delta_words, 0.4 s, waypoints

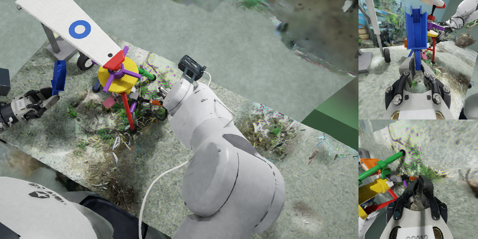R -36 885 388, -23 86 45, 79 44 -43, 0. L -342 834 377, 91 -5 41, 38 -28 -88, 12. Camera 956, 0 94 34, 100 0 0

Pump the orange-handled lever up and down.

R right 8 down 34 near 7 tipaway 0 L right 0 tipaway 0 close 12
